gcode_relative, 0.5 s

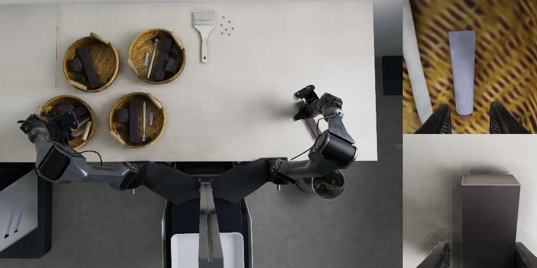R 240 -435 19, 0 0 -100, 45 -90 0, 37. L 166 564 46, -13 -5 -99, -88 -45 14, 24. Camera 110 2 1146, 4 1 -100, -3 -100 -1

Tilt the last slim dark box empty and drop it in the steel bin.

T1 G91 G1 X-0.4 Y0.1 Z-0.7 A-0.1 B-0.1 C0.0 S23.9
T2 G91 G1 X17.6 Y-10.7 Z61.0 A4.2 B-3.6 C-0.2 S23.9
